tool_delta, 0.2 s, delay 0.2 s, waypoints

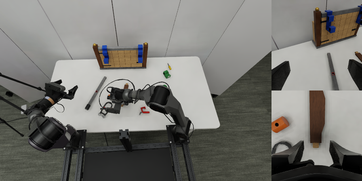R -96 880 388, 4 97 26, 98 0 -17, 54. L -389 705 415, 34 34 88, 93 1 -37, 100. Camera 936, 0 88 47, 100 0 0

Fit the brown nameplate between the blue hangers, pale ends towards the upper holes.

R500500537500500499501 L501500500500499499500
